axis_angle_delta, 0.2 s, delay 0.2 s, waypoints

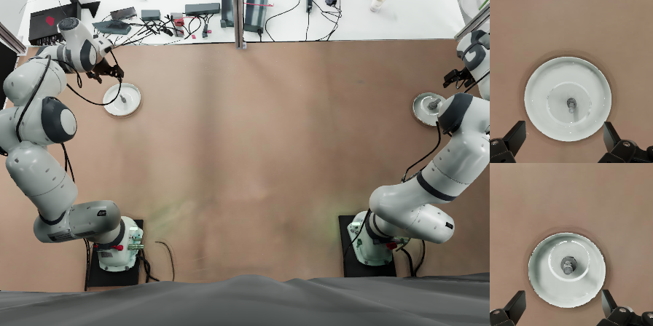R 581 -931 185, 0 0 -100, 1 -100 0, 87. L 660 594 158, 2 1 -100, 1 -100 -1, 87. Camera -143 -3 1309, 33 0 -95, -2 -100 -1

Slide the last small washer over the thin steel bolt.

right position: 0.0 0.0 0.0; rotation: 0.13 0.98 -0.18 0.2
left position: -1.0 -0.3 2.4; rotation: -0.54 0.78 -0.32 1.1; gripper: 8.8
